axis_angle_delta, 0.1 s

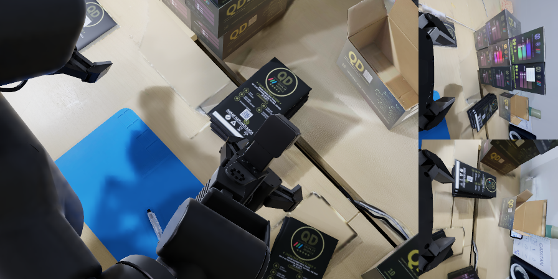R 339 -129 121, 65 8 -75, 11 -99 -1, 107. L 254 233 143, 80 -11 -59, -14 -99 -1, 107. Camera 76 -283 1001, 23 27 -93, 77 -64 0

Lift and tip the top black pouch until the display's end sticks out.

right position: 2.9 2.7 0.0; rotation: -0.02 0.96 -0.29 1.6
